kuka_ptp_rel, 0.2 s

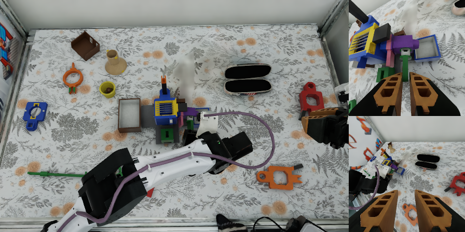R joints -34 71 67 -71 -55 -49, 265 -321 250, 58 59 -56, 49 -80 -33, 30. L joints -65 132 101 -54 -48 -54, 306 -50 56, 69 27 -67, 1 -93 -36, 8. Camera 5 -2 845, 42 0 -91, -1 -100 -1

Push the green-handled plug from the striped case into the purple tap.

L: PTP_REL {A1 0.28, A2 0.10, A3 0.17, A4 0.26, A5 0.04, A6 0.37}
L: GRIP(0.0)
